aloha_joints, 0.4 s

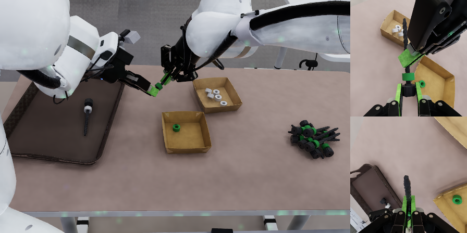R joints 52 25 -10 -96 24 143 68, 547 123 116, 16 41 -90, -60 -68 -42, 8. L joints -24 4 15 -132 -71 125 92, 515 169 97, 7 -79 -61, -78 -42 47, 25. Camera -256 197 709, 73 -10 -67, -7 -99 8
[-0.422, 0.063, 0.266, -2.309, -1.236, 2.174, 1.605, 0.29, 0.912, 0.432, -0.181, -1.671, 0.413, 2.494, 1.183, 0.09]

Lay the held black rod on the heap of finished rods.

[-0.417, 0.056, 0.269, -2.314, -1.228, 2.168, 1.606, 0.46, 0.916, 0.432, -0.184, -1.671, 0.414, 2.494, 1.183, 0.00]
